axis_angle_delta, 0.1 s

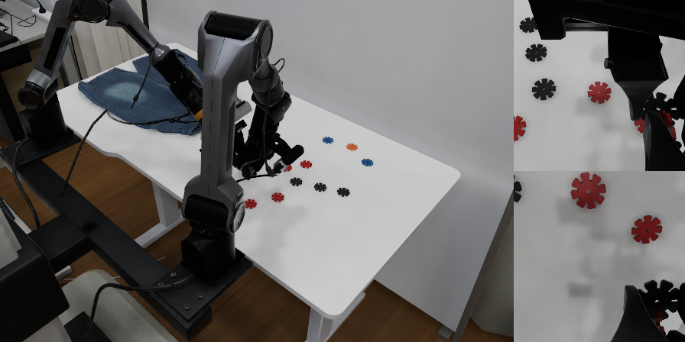R 243 -167 99, -4 23 -97, -100 -8 2, 31. L 241 -135 111, 5 -74 -67, -100 -8 1, 19. Camera -344 -717 794, 56 51 -66, 67 -74 0

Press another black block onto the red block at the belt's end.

right position: 0.0 0.0 0.0; rotation: 0.18 -0.39 0.90 0.1; gripper: 0.0
left position: 0.0 0.0 0.0; gripper: 0.0
